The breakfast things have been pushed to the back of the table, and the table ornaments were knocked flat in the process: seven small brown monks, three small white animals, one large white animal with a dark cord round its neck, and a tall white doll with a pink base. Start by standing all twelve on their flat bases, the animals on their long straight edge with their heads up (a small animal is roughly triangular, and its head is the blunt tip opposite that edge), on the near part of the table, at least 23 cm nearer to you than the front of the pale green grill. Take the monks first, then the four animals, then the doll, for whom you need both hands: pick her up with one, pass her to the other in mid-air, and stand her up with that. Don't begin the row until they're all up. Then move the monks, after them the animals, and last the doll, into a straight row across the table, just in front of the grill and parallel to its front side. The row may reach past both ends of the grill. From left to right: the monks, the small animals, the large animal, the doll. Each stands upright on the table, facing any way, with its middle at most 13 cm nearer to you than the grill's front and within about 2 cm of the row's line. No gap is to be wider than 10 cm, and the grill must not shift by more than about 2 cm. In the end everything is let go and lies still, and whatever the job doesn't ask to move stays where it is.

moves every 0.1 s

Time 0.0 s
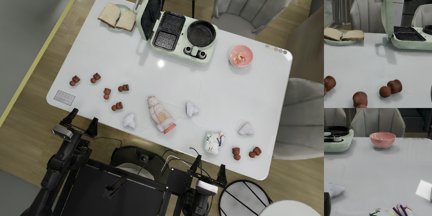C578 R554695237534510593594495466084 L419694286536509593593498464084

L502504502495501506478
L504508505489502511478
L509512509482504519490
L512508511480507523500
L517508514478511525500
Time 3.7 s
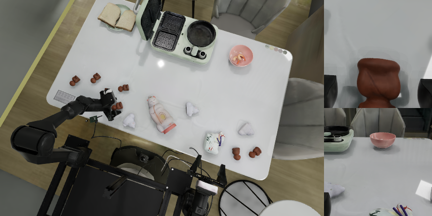C578 R554695237534510593594496466084 L443735304549585519538499407062

L503512496499503501460
L501509495499503501460
L500506495499503501460
L499505495499503501465
L499505494499503501465
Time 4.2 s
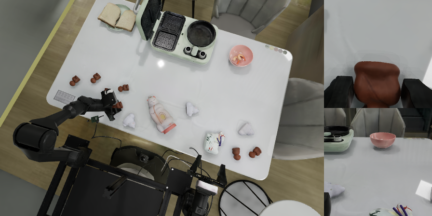C578 R554695237534510593594496466084 L443736304549585519538499408036

L499505494499503501465
L499496497499501501490
L499488500500500501490
L499489500
L501490501
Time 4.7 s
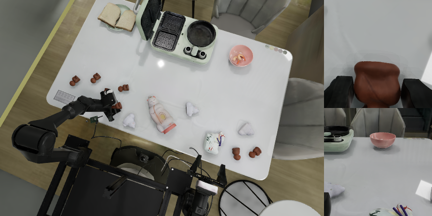C578 R554695237534510593594496466084 L442736303547586518538499407036

L502492503
L502492503
L503492503
L503492504
L502494503
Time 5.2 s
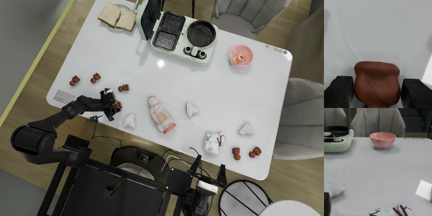C578 R554695237534510593594496466084 L443734304548586519537500407036

L501497501
hold
hold
hold
L499488503
L498475506502500500490
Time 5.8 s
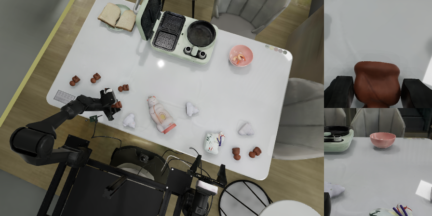C578 R554695237534510593594496466084 L443733304548586519537500407036

L482466520508503507490
L466464532514506515490
L449466543518507523490
L439468548520507527490
L434476549517508531490
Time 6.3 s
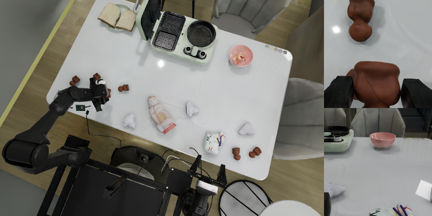C578 R554695237534510593594496466084 L429717317531590530521524405036

L432482549514508534490
L431487550511508536490
L430490551508509538490
L430491551506509539490
L430490552505509539490
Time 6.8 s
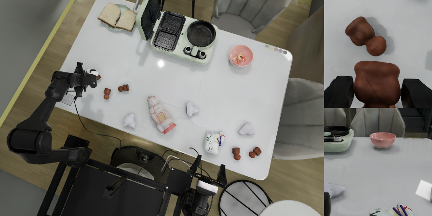C578 R554695237534510593594496466084 L402713334489593535491534406036

L430491551503509539490
L431492551501509540490
L432496550499510540490
L433499549497510541490
L440502545497510538490
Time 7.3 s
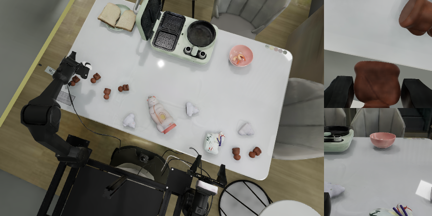C578 R554695237534510593594496466084 L379716350452581532468518407036

L447504541497510535490
L461506533499509527490
L472507527500508520490
L484507518502506512490
L491507513503506507490
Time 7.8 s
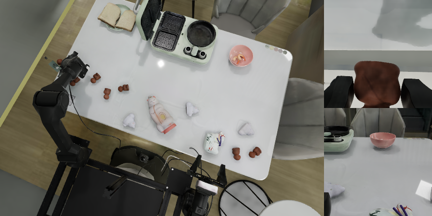C578 R554695237534510593594496466084 L366727360432566532458500409036

L495502510503505505490
L495500507503504504490
L495495505502504504521
L495491505502504504521
L495487506502504504517
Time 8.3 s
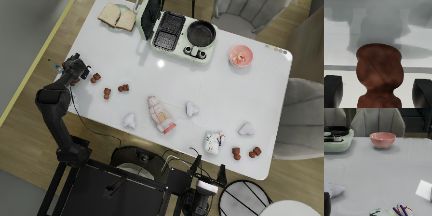C578 R554695237534510593594496466084 L366732361433566533457502410055

L495486505502504505500
L495487505502504505500
L495487505502504504500
L496488504501503503500
L496489503501502502500
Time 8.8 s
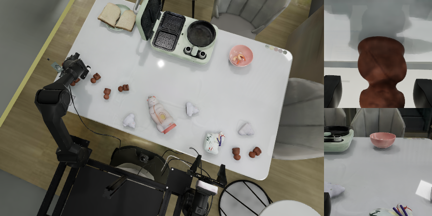C578 R554695237534510593594496466084 L365731362432564536454501411055

L497492502
L499495501
L500498500
hold
hold
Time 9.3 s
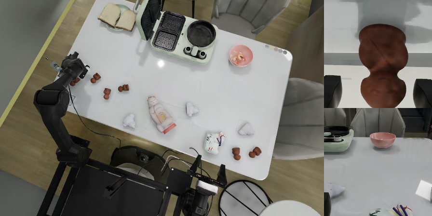C578 R554695237534510593594496466084 L365729362432563537454501411055

hold
L509490495
L517480491500500501500
L528471483502496498506
L537467477504492494506
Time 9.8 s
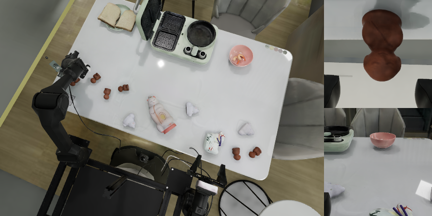C578 R554695237534510593594496466084 L370722359432563537454503411059

L535478477511483483500
L528490479516476475500
L522502485521471470500
L517506491522468468500
L516508496522467468500
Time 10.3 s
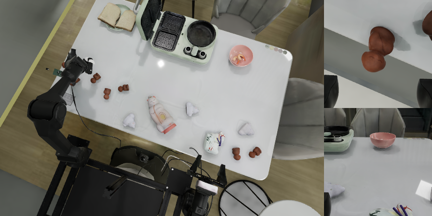C578 R554695237534510593594496466084 L379716353441574533486531406061

L516509500522467468500
L517509503522467468500
L518509504522466468500
L518508504521465468500
L519508505520464468500
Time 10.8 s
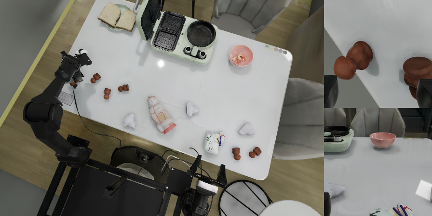C578 R554695237534510593594496466084 L384719349458587527551547428061

L519509504518463468500
L520511503517463468500
L520510503515462468500
L520510504515461469500
L519509505513460469500
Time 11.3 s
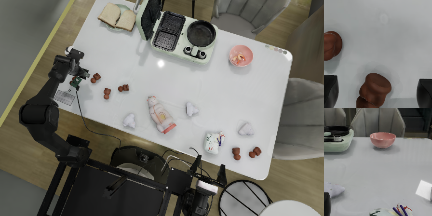C578 R554695237534510593594496466084 L388722347475593526589532469061

L519508506513459469500
L518506507512459469500
L518505508511458469500
L518504509510457469500
L518503509509457469500
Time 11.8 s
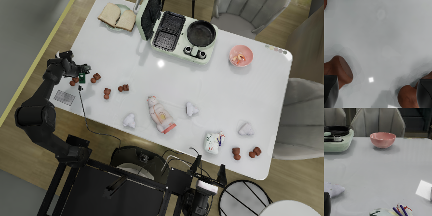C578 R554695237534510593594496466084 L393724344495596526595496531061

L517503510508456469500
L517502511507456469500
L516501511505455470500
L515501511504455470500
L514501511503455470500
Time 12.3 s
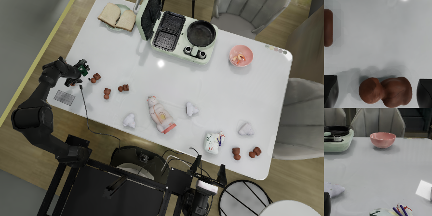C578 R554695237534510593594496466084 L398725343512595530557469576061

L513501511502454469500
L513501511500454469500
L512501510499454469500
L512502510497454469500
L511503509495454469500
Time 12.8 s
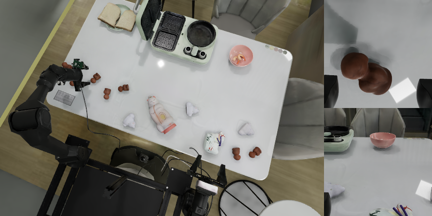C578 R554695237534510593594496466084 L403725342526590535495465594061

L510503507494455470500
L509503505492456471500
L508502504492458472500
L507502504491459472500
L505502505492464476500
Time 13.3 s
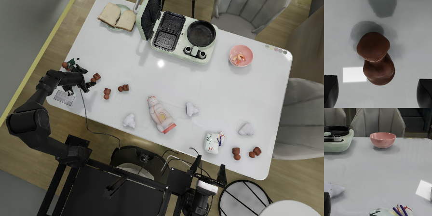C578 R554695237534510593594496466084 L406726340535585539443487581061

L504502505493469480500
L502502507496478486500
L501502508498485490500
L501502509500489493500
L501502508500491494500
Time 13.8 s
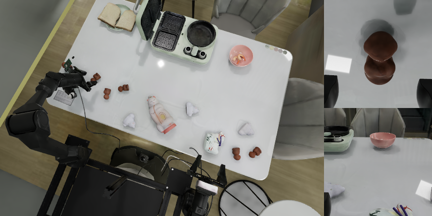C578 R554695237534510593594496466084 L406726340536584541429496571061

L501502508500491494500
L501502509500491494500
L501502507500493495500
L501503505500495496500
L501503503500497497500
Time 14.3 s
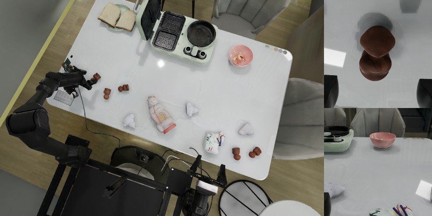C578 R554695237534510593594496466084 L407726342537582544425498566061

L501502501
hold
hold
hold
hold
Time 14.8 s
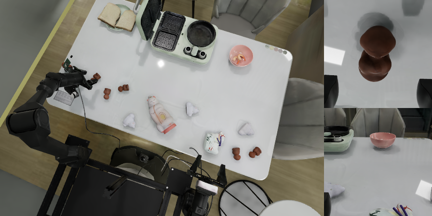C578 R554695237534510593594496466084 L407726342537582544424499565061

L501507499499503500500
L503514498499506500500
L505520502500506500500
L508523507501506500500
L509520508501503500500
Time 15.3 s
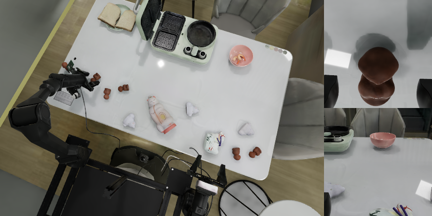C578 R554695237534510593594496466084 L407734342539582541427500568061

L508515509
L507506507502502500460
L506500505502502500460
L505496504502502500460
L505496503501502500467
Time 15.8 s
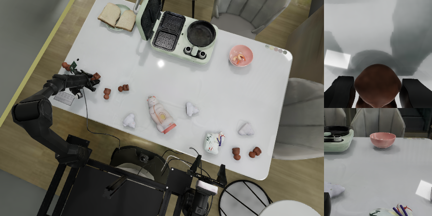C578 R554695237534510593594496466084 L408738344539582542427500568034

L505496503501502500467
L505495503501502500467
L504488501
L502481499500500499490
L502483499
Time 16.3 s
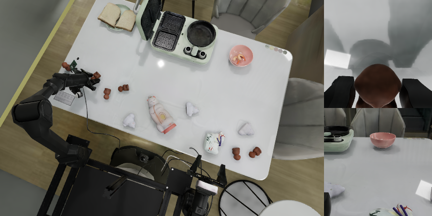C578 R554695237534510593594496466084 L409735344539582542427500569034

L502487499
L501493499
L501495499
L501495499
L501495499
L501495499
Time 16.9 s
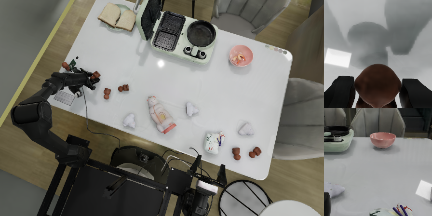C578 R554695237534510593594496466084 L409733344539582542427500569034

L500497500
hold
hold
hold
L501487502503502502490
L502474503506504505490
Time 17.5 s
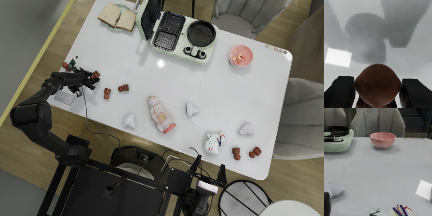C578 R554695237534510593594496466084 L409732344540582542428499569034

L500476505514510515490
L499485506520515523490
L496496505523520533490
L492501505523522538490
L490500506521522541490
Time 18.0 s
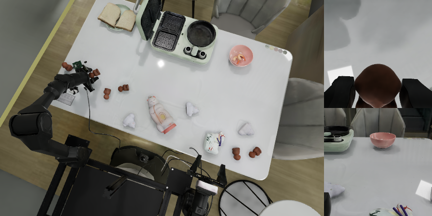C578 R554695237534510593594496466084 L410725345527580554452463579034

L489499507519522543490
L488498506516522545490
L487497506514522547490
L486496505512521546490
L486495505507515537490
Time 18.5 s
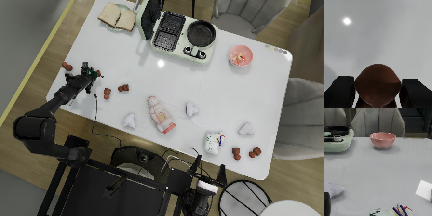C578 R554695237534510593594496466084 L410725346504576565513435575034

L485494504506514539490
L483495503502515544490
L481497501500516551490
L482496501496517553490
L483495503494517554490
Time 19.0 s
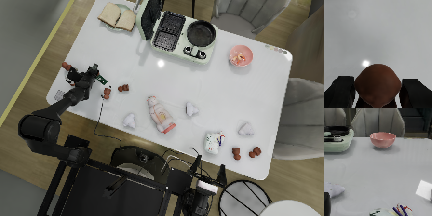C578 R554695237534510593594496466084 L408723347482570569561453564034

L485496502492516551490
L485498500490514548490
L486505500492510540490
L486510500493507534490
L486515500496503523490
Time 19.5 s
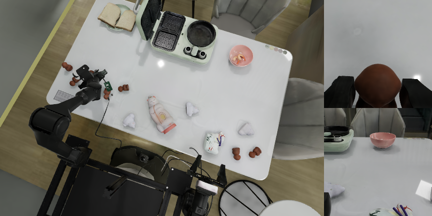C578 R554695237534510593594496466084 L407728346463567565584494554034

L486515501499501516490
L487511502501501512490
L487508502502500511490
L488503501501501511523
L488501500501501510523
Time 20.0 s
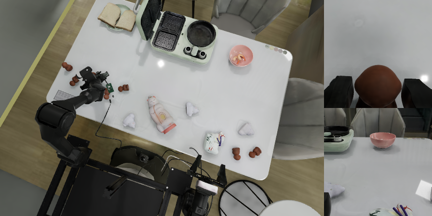C578 R554695237534510593594496466084 L407733346461566564584497554045

L490493496500501510518
L493482494501501510500
L497475489501502509500
L499472485501501508500
L498475485502501508500
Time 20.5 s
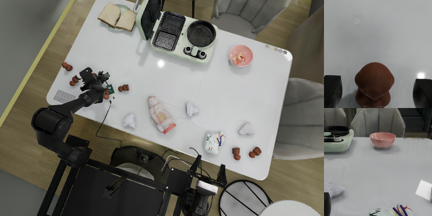C578 R554695237534510593594496466084 L410728342464567565585495552055

L497479487504502507500
L492486491503501509500
L489491496503500509500
L487493500502500510500
L487494500502500510500
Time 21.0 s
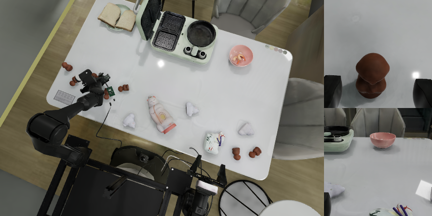C578 R554695237534510593594496466084 L412725340466567566585493552055

L487493501502500511500
L487494501502500511500
L489494501501500509500
L492497501501500506500
L495499500500500504500
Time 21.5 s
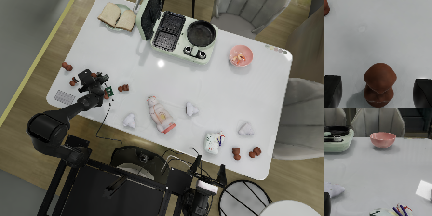C578 R554695237534510593594496466084 L410723340462563568586497551055

L497500500
L498501500
L499502500
hold
hold
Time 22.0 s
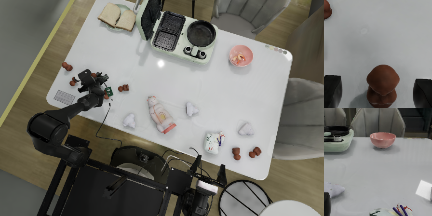C578 R554695237534510593594496466084 L409723340460562568586499551055

hold
L505490492502501501500
L509480484504502502500
L509473477502510501500
L505470475500517499500
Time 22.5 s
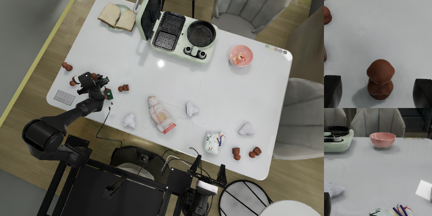C578 R554695237534510593594496466084 L411717335464560572589500545055

L489487487493525499500
L476505500487530500500
L469516510484534500500
L470518514484537499500
L470515512486540497507
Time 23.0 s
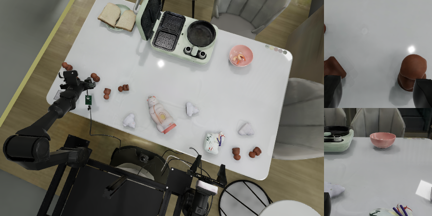C578 R554695237534510593594496466084 L397719336492572569600507505057

L469512510487541496507
L469510506489543495500
L470508504492543494500
L476506499494538492500
L481503495496531491500
